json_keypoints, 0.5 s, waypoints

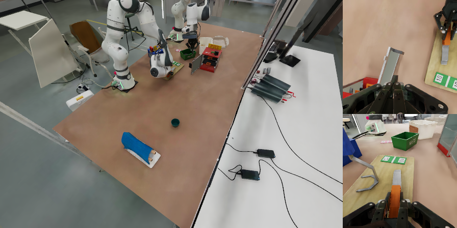R 283 -194 42, -9 82 -57, 99 11 -1, 24. L 437 -25 210, 20 -15 -97, -97 -16 -18, 1. Camera 882 -1151 891, -31 49 -81, 86 51 -2
{"right": {"points": [294.2, -292.6, 110.3, 261.3, -196.6, 42.5, 304.9, -191.9, 42.3]}, "left": {"points": [412.7, -8.0, 326.5, 426.8, -27.1, 208.4, 447.2, -23.7, 212.2]}}

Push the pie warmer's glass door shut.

{"right": {"points": [293.7, -292.1, 108.8, 273.1, -194.8, 40.9, 293.0, -192.7, 40.8]}, "left": {"points": [421.4, -1.8, 325.3, 435.2, -22.7, 207.4, 455.7, -20.6, 211.3]}}
